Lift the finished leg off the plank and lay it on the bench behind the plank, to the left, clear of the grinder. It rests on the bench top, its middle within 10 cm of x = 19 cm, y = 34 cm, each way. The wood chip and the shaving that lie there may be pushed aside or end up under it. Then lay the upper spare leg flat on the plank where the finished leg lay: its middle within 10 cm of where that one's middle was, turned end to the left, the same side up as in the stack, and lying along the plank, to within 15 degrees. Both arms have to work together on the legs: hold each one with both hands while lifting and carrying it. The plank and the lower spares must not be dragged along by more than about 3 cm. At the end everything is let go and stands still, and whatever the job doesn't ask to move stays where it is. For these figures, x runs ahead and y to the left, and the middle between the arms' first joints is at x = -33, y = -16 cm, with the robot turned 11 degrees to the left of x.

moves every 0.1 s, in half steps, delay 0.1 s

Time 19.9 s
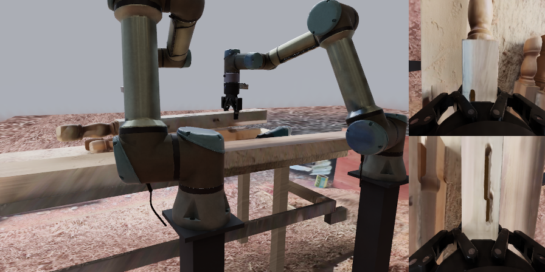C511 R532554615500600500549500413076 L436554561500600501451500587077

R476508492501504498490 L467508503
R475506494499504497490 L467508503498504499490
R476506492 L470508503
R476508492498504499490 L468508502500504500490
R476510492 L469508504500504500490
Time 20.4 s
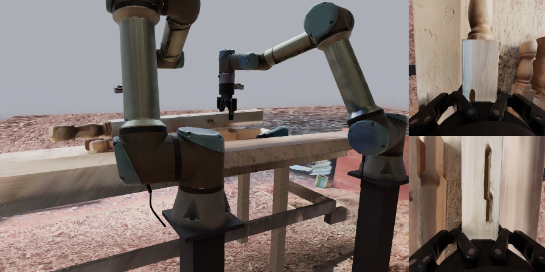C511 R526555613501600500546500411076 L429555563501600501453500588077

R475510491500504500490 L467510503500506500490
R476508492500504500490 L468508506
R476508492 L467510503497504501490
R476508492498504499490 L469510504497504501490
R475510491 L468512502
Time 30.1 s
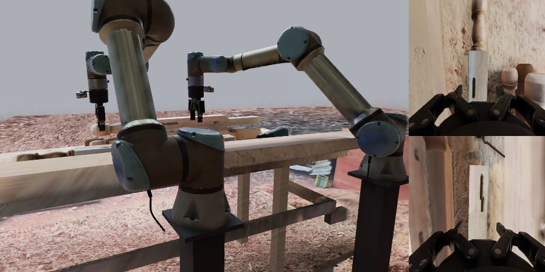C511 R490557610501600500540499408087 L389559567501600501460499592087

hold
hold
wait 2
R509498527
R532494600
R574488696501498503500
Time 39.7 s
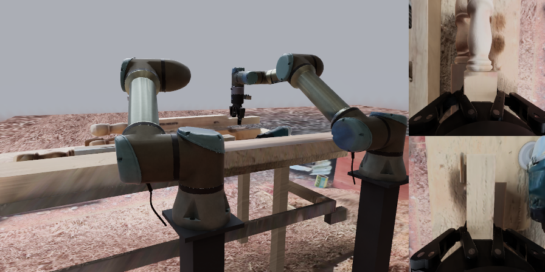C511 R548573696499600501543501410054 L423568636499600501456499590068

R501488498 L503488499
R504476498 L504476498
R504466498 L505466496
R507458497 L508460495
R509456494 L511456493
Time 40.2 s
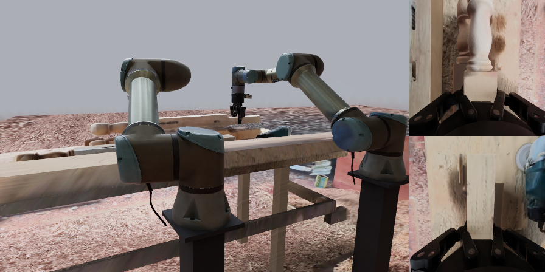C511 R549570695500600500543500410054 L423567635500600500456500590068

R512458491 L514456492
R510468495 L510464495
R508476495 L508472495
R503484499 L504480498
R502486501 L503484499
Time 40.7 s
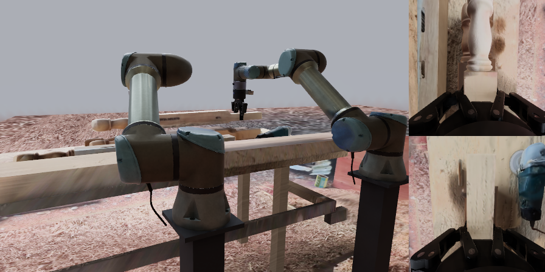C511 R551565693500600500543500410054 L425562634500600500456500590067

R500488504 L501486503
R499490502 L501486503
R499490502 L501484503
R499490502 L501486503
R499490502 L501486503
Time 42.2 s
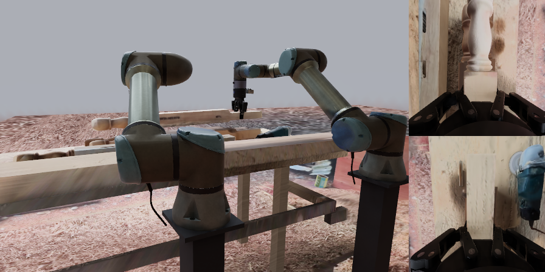C511 R551564693500600501543501410054 L425561634499600500456500590067

L502492501
L502490501
L502492501
R510498492 L509488494
R517494484 L518484486
R524492480 L524482480
R523492481 L524482480
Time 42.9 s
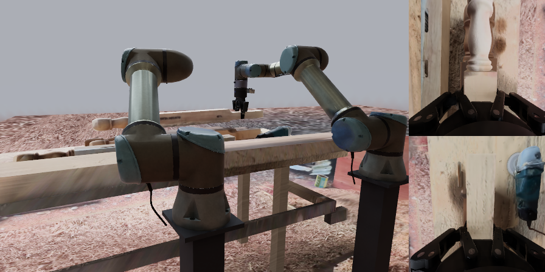C511 R553563692500600501543501410054 L427560632499600500456500590067

R524494480 L526484481
R524494480 L526482481
R527496479 L526484481
R524496480 L526484481
R525498478 L524486480
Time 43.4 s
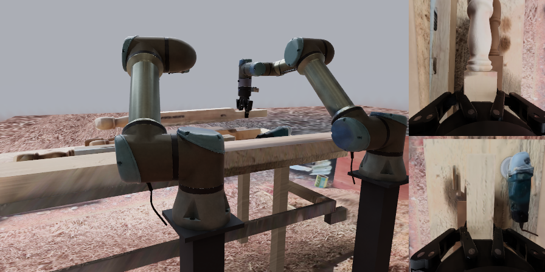C511 R558561687500600501543501410054 L433558627499600500456500590067

R524498480 L524484480
R525498478 L526486481
R524498480502498501490 L526486481503500502490
R525498478 L526488481
R525500478 L524488480
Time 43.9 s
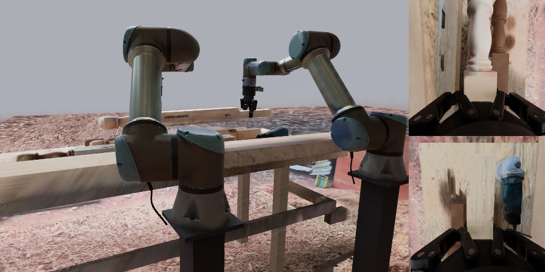C511 R563560682499600501544502410054 L438557622499600500456499590067

R525500478 L524488480
R525502478 L524490480
R525502478 L524490480
R525502478 L526490481
R525502478 L524490480
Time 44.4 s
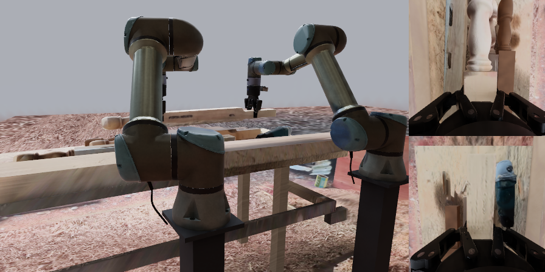C511 R569559677499600502544502410054 L444556617498600501456499590067

R525504478 L524490480
R525504478 L524492480
R525504478 L526492481
R525504478 L526492481
R525504478 L526492481
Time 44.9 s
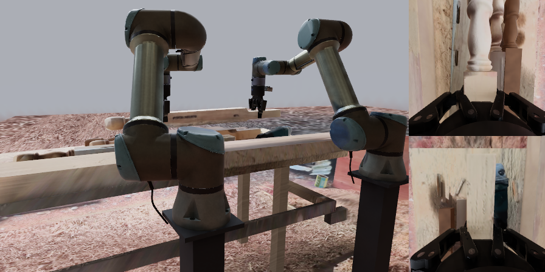C511 R574559672499600502544502410054 L449556612498600501456499590067

R525504478 L524492480
R525504478 L524492480
R525504478501500503490 L524492480
R527504479 L526492481
R527504479 L527494479
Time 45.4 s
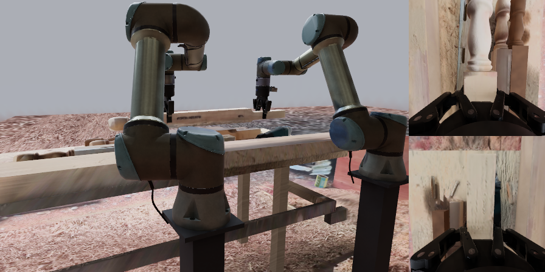C511 R580560667498600502544503410054 L455556607498600501456498590067

R525502478 L525494478
R525502478 L524494477502500501490
R525502478 L524494480
R525504478 L524494480
R525506478 L524494480
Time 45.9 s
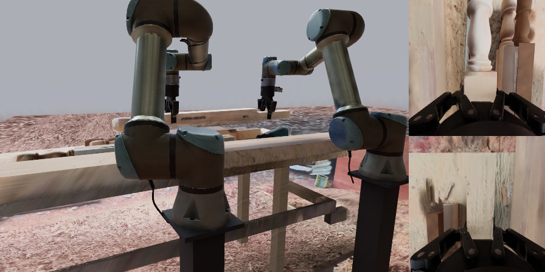C511 R585560663498600502544503410054 L460556602498600501456498590067

R525506478 L524494480
R525504478 L524494480
R527504479 L524494480
R525504478 L524494480
R525506478 L524496480503500502490
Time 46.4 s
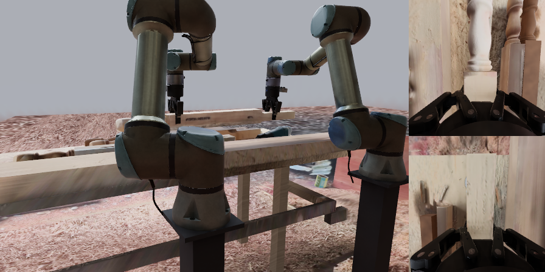C511 R591560658498600502544503410054 L466556597498600501456498590067

R525506478 L524496480
R526506476 L525496478
R526506476 L524494480
R526506476 L524494480
R525506478 L524496480
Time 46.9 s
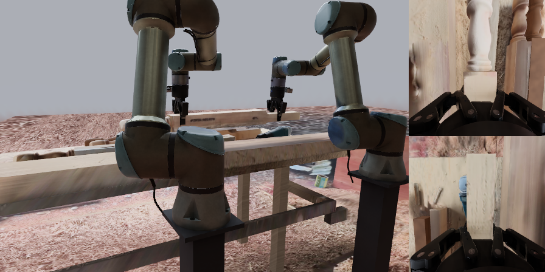C511 R596560653498600502544503410054 L472556592497600502456497590067

R525506478 L524496480
R525506478 L524496480
R526506476 L524496480
R526506476 L524498480
R526508476502500501490 L524498480
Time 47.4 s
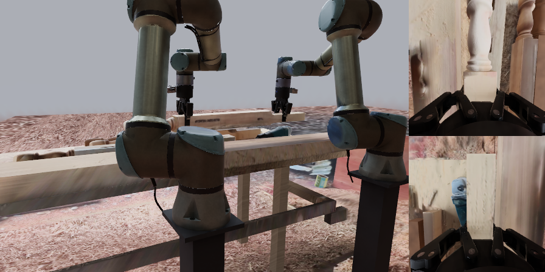C511 R602561648498600502544503410054 L477556587497600502456497590067

R525508478 L524498480
R525508478 L524498480
R524506480 L523498479
R525506478 L524498480
R525506478 L523498479
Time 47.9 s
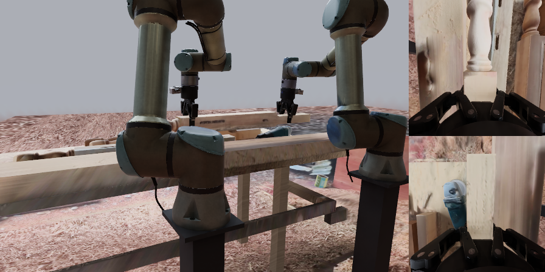C511 R607562643497600503544504410054 L483557582497600502456497590067

R525508478 L524500480
R525508478 L523500479
R525508478 L525500478
R526508476 L525500478
R525508478 L525500478502500501490
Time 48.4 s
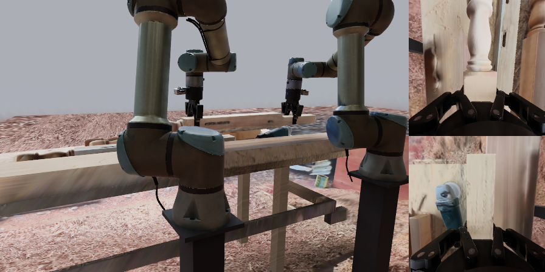C511 R613562638497600503544504410054 L488557577497600502456497590067

R525508478 L524500480
R525508478 L523500479
R526510476 L524500480
R526510476 L524502480
R525510478 L523502481
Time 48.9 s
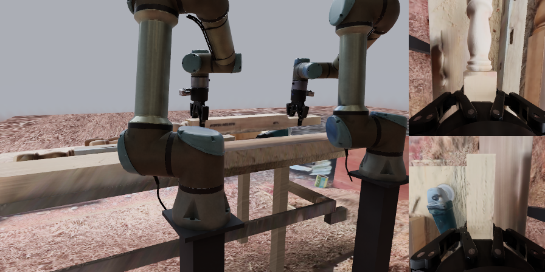C511 R618564633497600503544504410054 L494558572496600503456496590067

R525508478 L523502479
R525508478 L523502479
R526510476 L523502479
R525510478 L522502480
R525510478 L523504479
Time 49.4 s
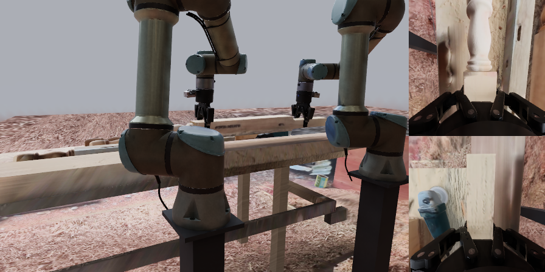C511 R624565628497600503544504410054 L499560567497600503456496590067

R525510478 L524504480
R526512476 L523504479
R525512478 L522504480
R516508486 L515502488
R516508486 L514504490
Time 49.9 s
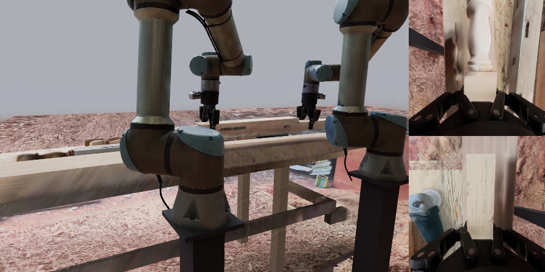C511 R629566624497600503544504410054 L504561563497600503456496590067

R516510486 L512504489
R520512482 L517506484
R517512484 L516504486
R516510486 L513504487
R515510488 L511504490
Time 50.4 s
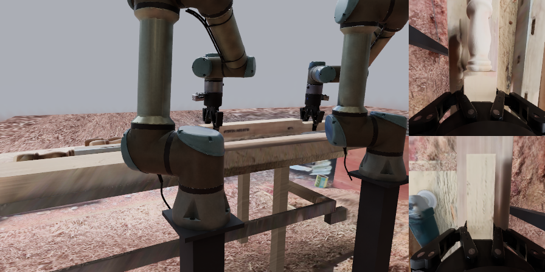C511 R632568621497600503544504410054 L508563560496600503456496590067

R510508492 L507502493
R509510494 L506502494
R507512493 L503504495
R509512494 L505506496
R509512494 L505508496
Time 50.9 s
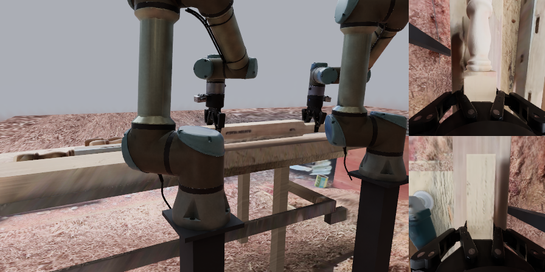C511 R634569619497600503544504410054 L509564558497600503456496590067

R508512495 L505506496
R507512493 L503506495
R506510494 L502506497
R506510494 L502506497
R505508496 L502504497
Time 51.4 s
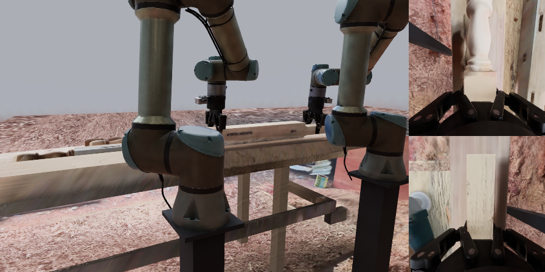C511 R635571618497600504544505410054 L511565557497600503456496590067

R506508494 L502504497
R505508496 L502504497
R505508496 L501504498
R505508496 L501504498
R506510494 L502504497
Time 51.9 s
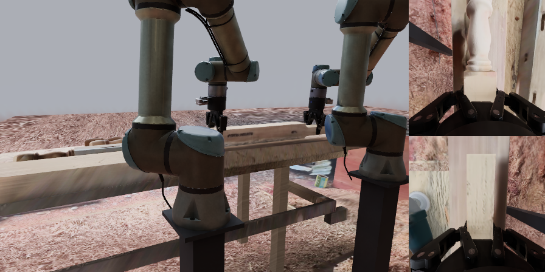C511 R636572618497600504544505410054 L511566557497600503456496590067

R505510496 L502504497
R505508496 L501504498
R504508498 L500504500
R504510498 L500506500
R501510498 L500506500
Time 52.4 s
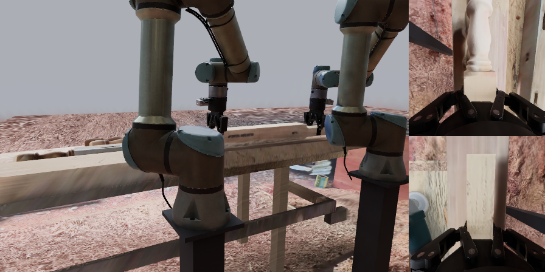C511 R636573617497600504544505410054 L512567556497600503456496590067

R502510497 L498506499
R502508497 L498504499
R502506497 L498504499
R501504498
R501504498
R501504498
R501504498
R501504498
R501504498
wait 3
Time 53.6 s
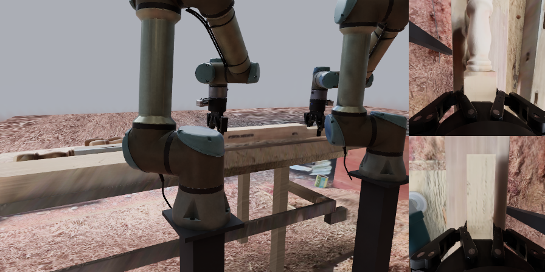C511 R636574617497600503544504410054 L512568556497600503456496590067

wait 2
R500500500499500502534 L498502499500498500520
R500500500499500502534 L498502499500498500520
R500500500500500500534 L498502499500498500520
R498500499502500501525 L498502499500500500514
R498500499502500501512
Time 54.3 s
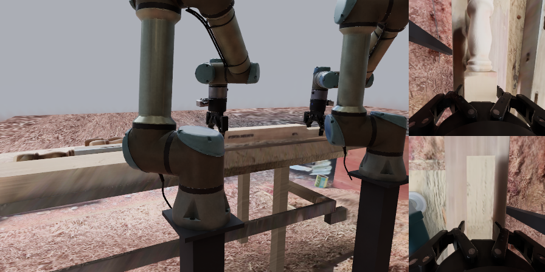C511 R637574617497600503544504410082 L512568556497600503456495590086

hold
R497488501 L498488499
R498476499 L498476499
R497466501 L500466500
R497466501 L500464500
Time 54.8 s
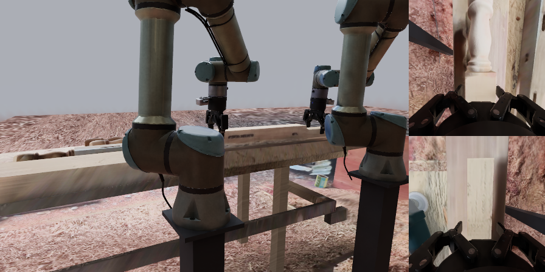C511 R637572617496600504544505410087 L512566556497600503456496589087

R499466502 L500464500
R498466499 L500464500
R498466499 L500466500
R497466501 L500466500
R499466502 L500466500
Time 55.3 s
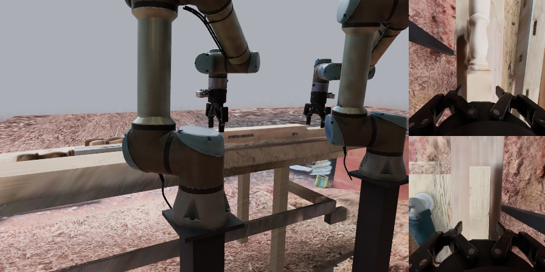C511 R637564617496600504544505410087 L512558556497600503456496589087

R499466502 L502466501
R497466501 L500464500
R497466501 L500464500
R498464499 L500464500
R498464499 L502466501
